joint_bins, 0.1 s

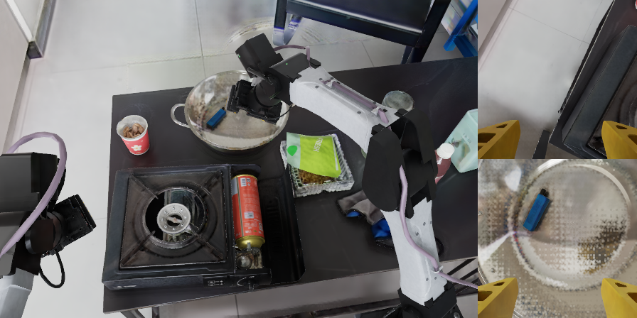R joints 26 127 115 -48 2 44, 499 -65 137, 47 19 -86, -25 -91 -34, 59. L joints -6 57 65 -70 -14 -26, 227 316 229, 48 20 -86, 40 -92 1, 59. Camera -88 66 826, 55 -10 -83, -18 -98 0

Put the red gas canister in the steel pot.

128 120 117 128 122 127 163 128 128 128 128 128 128 162
